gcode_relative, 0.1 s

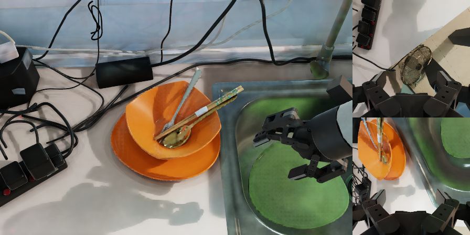R 505 -210 156, 19 55 -81, -46 -68 -57, 85. L 335 251 317, 2 1 -100, -65 -76 -1, 85. Camera 161 -14 776, 58 -4 -81, -9 -100 -1

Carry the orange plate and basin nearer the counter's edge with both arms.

T1 G91 G1 X7.2 Y1.4 Z-9.1 A2.2 B-2.3 C0.0 S84.9
